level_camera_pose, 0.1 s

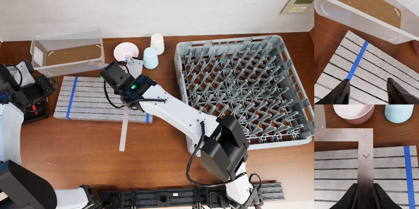R -101 631 338, -14 78 61, 97 22 -6, 17. L -386 607 318, 3 74 67, 85 -38 37, 40. Camera 795, 0 93 37, 100 0 0
R475658335486578561597522494017 L404652329503574567585462537040

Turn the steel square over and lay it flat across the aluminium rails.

R473662336498578563600507493000 L395658328498580561586470542040
